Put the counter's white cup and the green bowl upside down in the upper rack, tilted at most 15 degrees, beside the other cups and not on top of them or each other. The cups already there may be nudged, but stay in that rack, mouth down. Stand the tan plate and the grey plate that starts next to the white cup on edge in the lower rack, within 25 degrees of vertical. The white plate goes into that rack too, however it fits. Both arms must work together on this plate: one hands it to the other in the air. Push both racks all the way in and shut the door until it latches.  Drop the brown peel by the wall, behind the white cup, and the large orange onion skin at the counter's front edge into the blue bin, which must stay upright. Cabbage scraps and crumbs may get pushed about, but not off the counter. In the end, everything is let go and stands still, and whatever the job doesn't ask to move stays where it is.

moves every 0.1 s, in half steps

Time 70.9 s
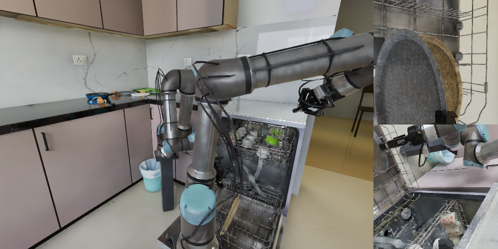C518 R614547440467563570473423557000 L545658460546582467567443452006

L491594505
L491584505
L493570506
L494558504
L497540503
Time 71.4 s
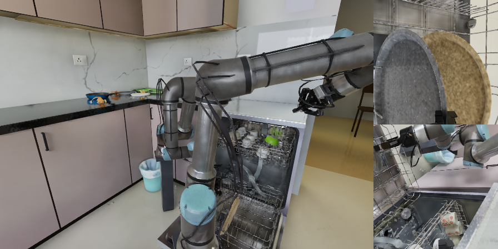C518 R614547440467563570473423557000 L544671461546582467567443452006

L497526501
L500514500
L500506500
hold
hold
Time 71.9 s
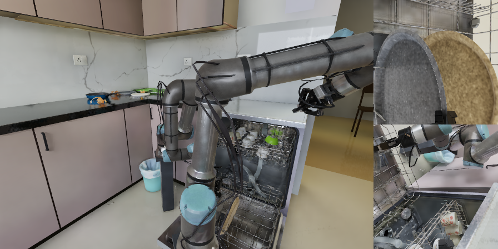C518 R614547440467563570473423557000 L543674461546582467567443452006

hold
hold
L500498500500502500515
L497498501500502500515
L486472509500502500515
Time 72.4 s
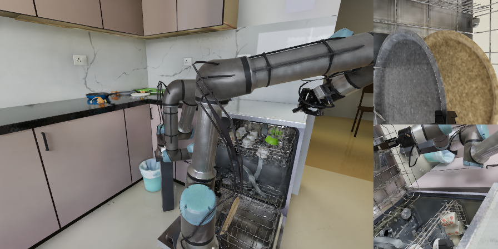C518 R614547440467563570473423557000 L543674461546582466567443452009

L473448520500500500515
L466408526499500502509
L466376527
L466344532499504508500
L466322536498510516500
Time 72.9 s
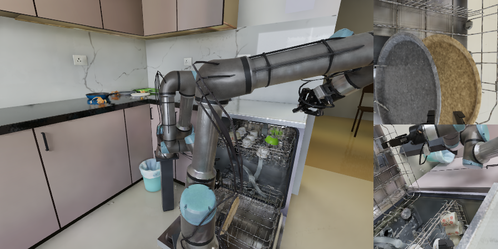C518 R614547440467563570473423557000 L540662463545582466567443452021

L462318554497520531500
L455320571493528545500
L441320601491536557500
L427320626489542567500
L411322652489544567500
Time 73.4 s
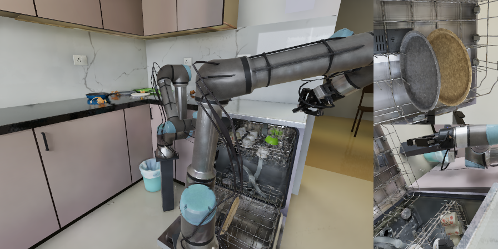C518 R614547440467563570473423557000 L532634475518589459571459442021

L400324669487544566500
L386332681488540558500
L377340688491536550500
L369350692495530541500
L364360694498528532500
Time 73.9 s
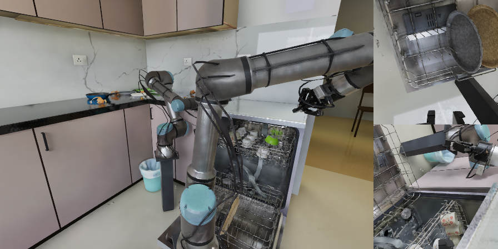C518 R614547440467563570473423557000 L516610502483588456567477429021

L359368696501524524500
L354376698504522517500
L350384701506520513500
L348390702507518509500
L345396704508516507500
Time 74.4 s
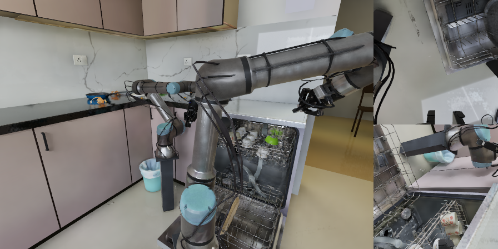C518 R614547440467563570473423557000 L496591532470587461560485421021

L345402704509516506500
L343406705511516504500
L341410704512516503500
L337412703514516501500
L333414701517516500500
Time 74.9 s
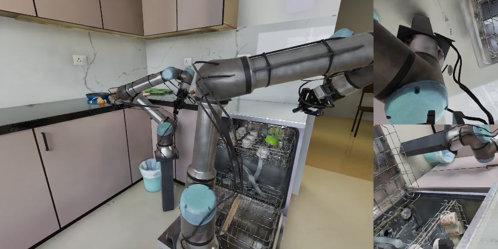C518 R614547440467563570473423557000 L476579560467589468554490416021

L330416700520516499500
L328418699522518500500
L327420696523518501500
L327420696525518501500
L324422697526518499500
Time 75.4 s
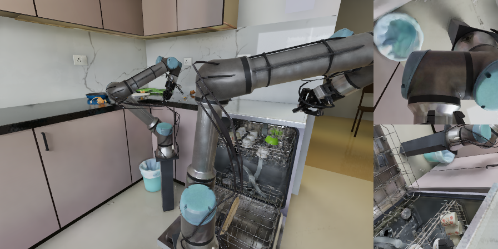C518 R614547440467563570473423557000 L450566594466593482545500411021

L324424697526518499500
L320426698527518498500
L318428697527518498500
L317432699527520496500
L315436698528520494500
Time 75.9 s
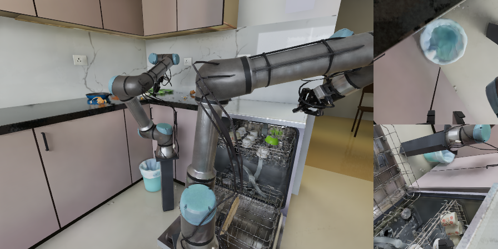C518 R614547440467563570473423557000 L426555624468595499537511408021

L314444700531520493500
L314450700531522491500
L316462703535522488500
L319472704536524486500
L327490701536526484500
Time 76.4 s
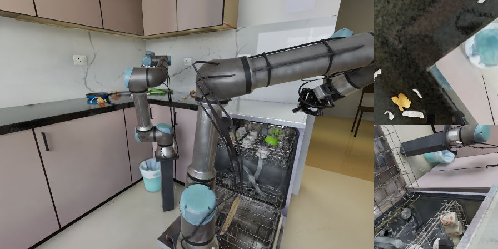C518 R614547440467563570473423557000 L403549652474595515528523407021

L335506697537526482500
L357526680535526482500
L375540661533524483500
L404548630527522485500
L427552605522518487500
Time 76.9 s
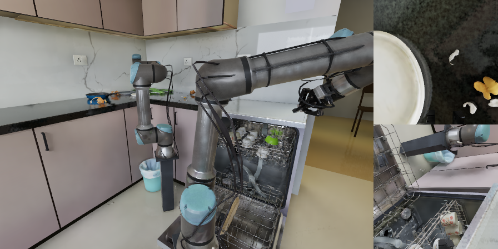C518 R614547440467563570473423557000 L380552681488592536518538409021

L452540569514512491500
L471528542509508493500
L485516522506504496500
L492506510
L496502505
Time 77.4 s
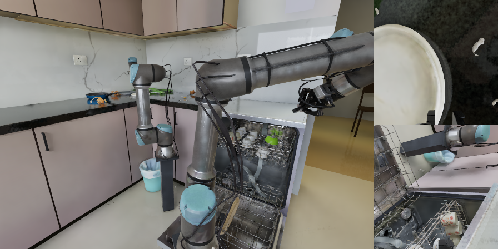C518 R614547440467563570473423557000 L375556688493591542516542411021

hold
hold
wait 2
L511514511
L524528522
L528536528
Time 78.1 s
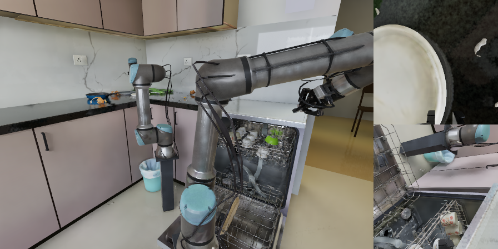C518 R614547440467563570473423557000 L376558689493591542516542411021

L529540531
L521542530
L513540527
L508540523
L503538520
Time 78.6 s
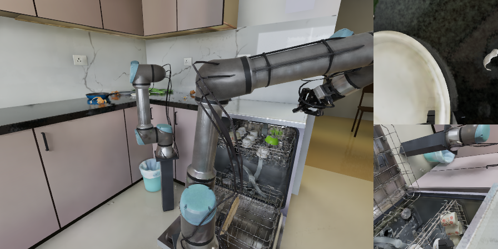C518 R614547440467563570473423557000 L379564693493591542516542411021

L501528513
L501518509
L500510504
L501504503
hold
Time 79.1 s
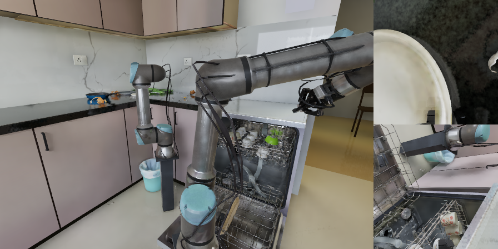C518 R614547440467563570473423557000 L379567695493590542516543411021

hold
hold
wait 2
L500502500500500500478
L500502500500500500478
L500500500500500500478
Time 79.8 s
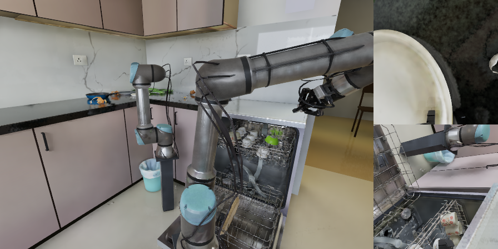C518 R614547440467563570473423557000 L379567695493590542516543411016

hold
L500498500500500500488
L500498500500500500488
L500480500500500500488
L500464500
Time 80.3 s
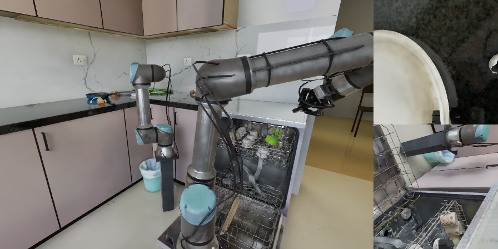C518 R614547440467563570473423557000 L379567695493591542516542411011

L500444500
L500428500
L500402500
L500382500
L500372500
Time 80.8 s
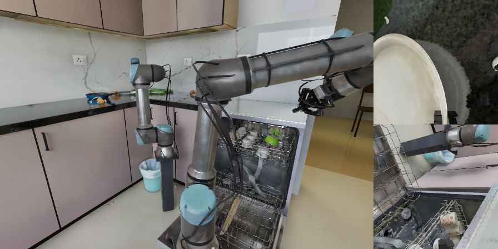C518 R614547440467563570473423557000 L379557695493591542516542411008

L500370500
L500386500
L500402500
L500430500
L500456500
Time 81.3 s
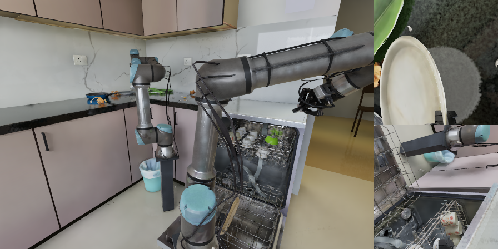C518 R614547440467563570473423557000 L379539695493591542516542411007

L500474500
L500486500
L500492500
L500494500
hold
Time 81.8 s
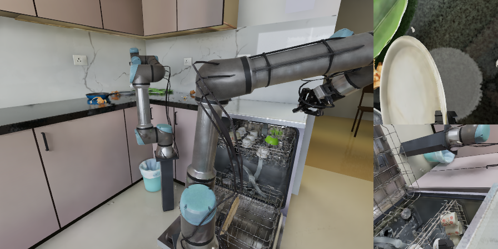C518 R614547440467563570473423557000 L379537695493591542516542411007

hold
hold
hold
hold
R500500500500500500535 L518476486501514503493
R500500500500500500535 L536450473503528503493
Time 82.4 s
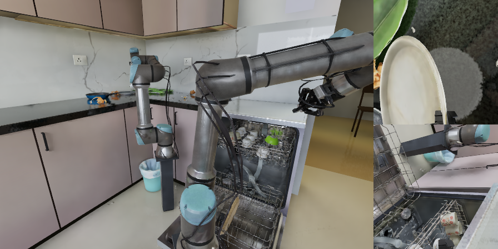C518 R614547440467563570473423557000 L379536694493591542515543411007

R500500500500500500535 L582434440503548503493
R500500500500500500535 L619422411504566501493
R500500500500500500527 L653434384504574501493
R500500500500500500513 L677450365502580501493
L690472353500580500493
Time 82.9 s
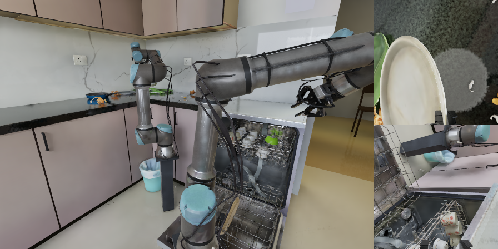C518 R614547440467563570473423557035 L397527682506590544485544411007

L698488345499578497493
L699502342499576497493
L700510340500576496493
L700518340500574496493
L700522340498574495493
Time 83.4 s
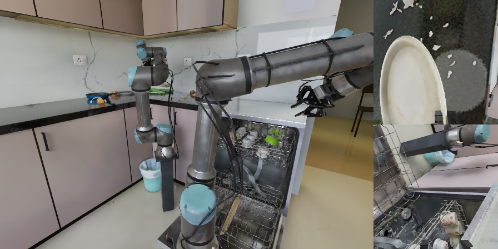C518 R614547440467563570473423557035 L427526659524590537452544424007

L698526339498572493493
L696528338498572493493
L697530337499572491493
L695530336498572489493
R488492530 L693532335499572487493
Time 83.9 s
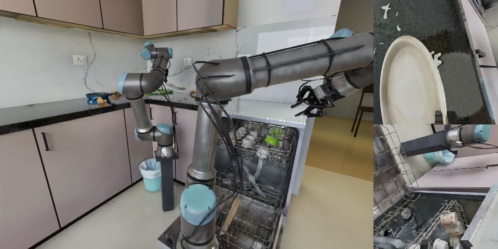C518 R614547441467563570473423557035 L457530635539589525429546446007

R474484561 L691534334498574484493
R453470608498500499500 L690534332496574483493
R434458646 L688534331495576481493
R421452675 L687534330495576479493
R412446691 L685534328494578476493
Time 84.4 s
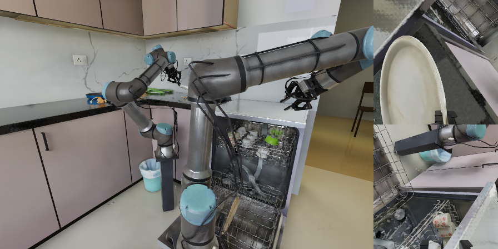C518 R609543454467564569473423558035 L484534613552585508419552472007

R406444702 L684534327495578474493
R405442705 L682534324493578474493
R404442703 L681534322496576473493
R405444699 L678534318496574471493
R413446683 L671534322499568470493
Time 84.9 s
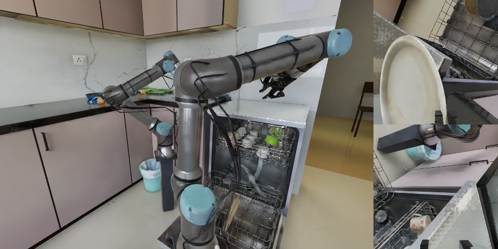C518 R594534487467564569473423558035 L514540585561576481423564507007

R422452667 L661532325502564467493
R436462636 L642530339504554467493
R447468613 L624528353506546468493
R464478576 L599522378506534472493
R477486549 L580518400505526476493
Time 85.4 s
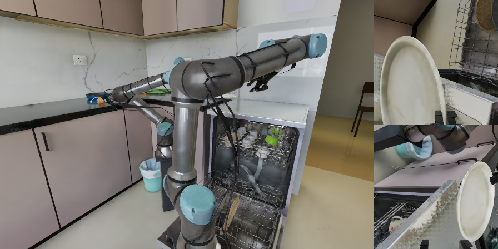C518 R585529506467564569473423558035 L536544563566567465439574528007

R487492527 L552512432505518483493
R495494513 L532508457503510488493
R498496506 L518506477500506494493
R499498504 L509504488
L504502495
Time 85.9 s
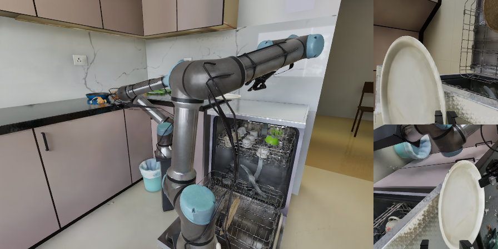C518 R584528509467564569473423558035 L541545556567563462445577532007

hold
hold
hold
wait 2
R482522514
R464542531502502501500
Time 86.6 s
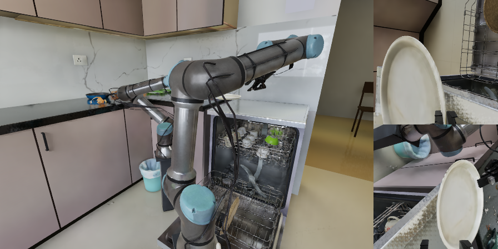C518 R584529509467564569473423558035 L541545555567563461446578532007

R445562547
R431574557
R432572557504500501500
R438566553
R451556549
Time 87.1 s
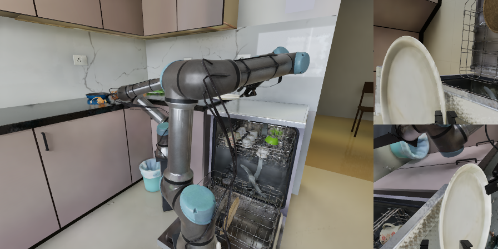C518 R575539517467563570474422557035 L541545556567563462445577532007

R458550546
R468542543
R473540541
R482530529
R488522519
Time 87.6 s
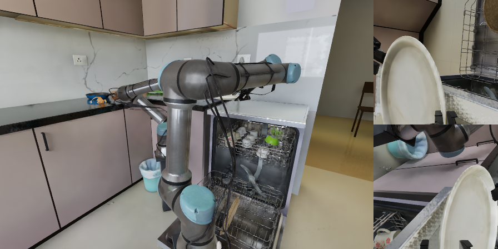C518 R570545524467562571473422556035 L541545556567563462445577532007

R494514510
R498508506
R499506502
hold
hold
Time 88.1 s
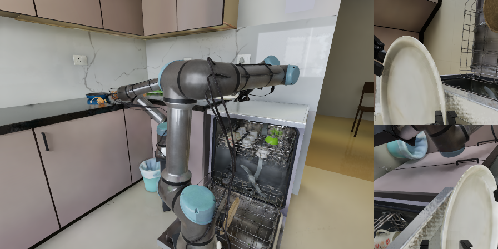C518 R570546525467562571474422556035 L541545556567563462445577532007

R500502500499500502465
R500500500500500500465
R500500500500500500465
hold
R500498500500500500473
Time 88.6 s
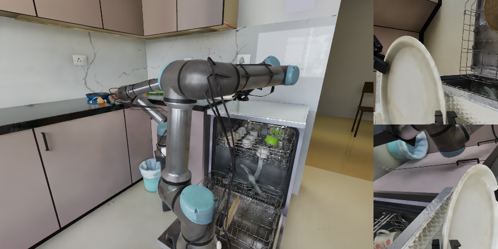C518 R570546525467562571474422557013 L541545556567563462445578532007

R500498500500500500487
R500498500500500500493
R500498500500500500493
R500498500500500500493
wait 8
L497500501500500500540
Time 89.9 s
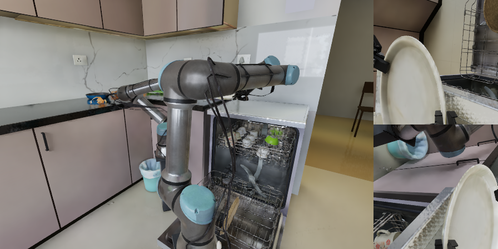C518 R570546525467562571474422557007 L541545556567563462446578532007

L497498501500500500540
L478482513500500500540
L458464524500498500540
R484500470 L441444548495488502540
R465500441 L428432564490480505540
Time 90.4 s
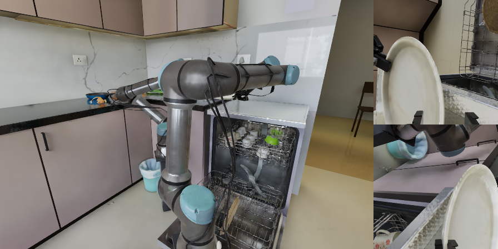C518 R569546524467562571474422557007 L537542558568563462445577531046

R440504395496500499493 L426434591479462509540
R417508360 L429438610474448511540
R404530340485496488493 L434450646467426513534
R398550331476492480493 L437460677463408513520
R405572347464488471493 L445474706463396513506
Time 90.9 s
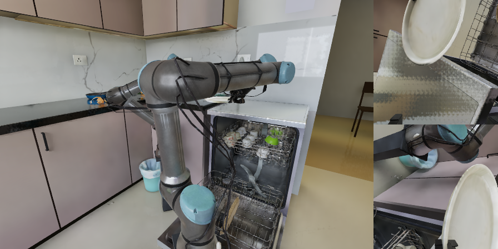C518 R559547507468565568471424559007 L528534574573563472436577507086

R415586366456486465493 L449484725461388513500
R430598393453486462493 L451494734461388513500
R441606415453484462493 L455502740461388511500
R447634426444482457493 L457506743460392508500
R449660433438478450493 L458512745461394506500
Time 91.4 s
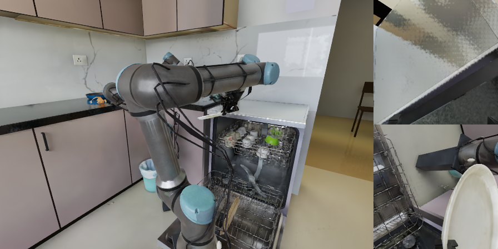C518 R547564489479586546452450572007 L521533611575566505444567451087

R450690435431474445493 L457514747461396506500
R450708435426472441493 L459518748460398504500
R449722437423472440493 L459520748461400502500
R449726437422470437493 L460522746461400502500
R451728440422470435493 L460524746460400499500
